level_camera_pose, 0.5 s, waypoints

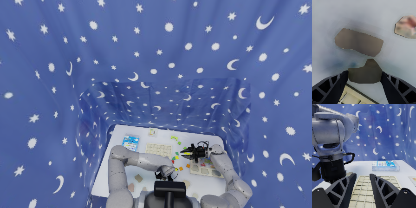R 221 1083 421, -100 1 -8, -8 9 99, 27. L 91 1229 310, 0 100 0, -89 0 -47, 50. Camera 1242, 2 77 64, 100 -2 0
R555771355400501492492509599027 L523807327500600500411500453050

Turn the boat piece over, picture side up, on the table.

R555771355400501492492509599026 L522797328516599502411516458043
